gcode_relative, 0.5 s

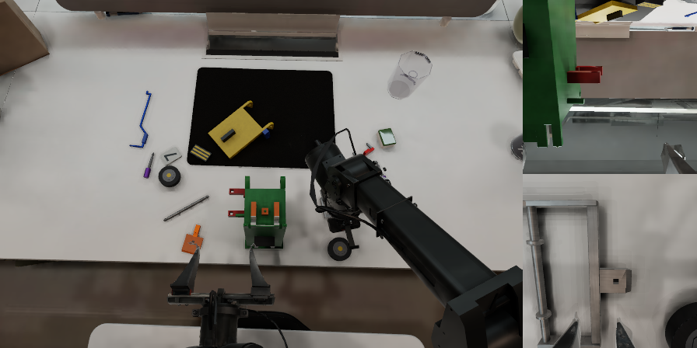R 328 -170 37, 4 -18 -98, -98 -20 0, 24. L 217 62 164, 98 2 -18, -2 100 0, 87. Camera 143 -4 756, 35 1 -94, 4 -100 0

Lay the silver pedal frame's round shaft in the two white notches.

T1 G91 G1 X-0.6 Y-3.2 Z-13.9
T2 G91 G1 X0.0 Y0.0 Z0.0 A0.0 B0.0 C0.0 S87.8
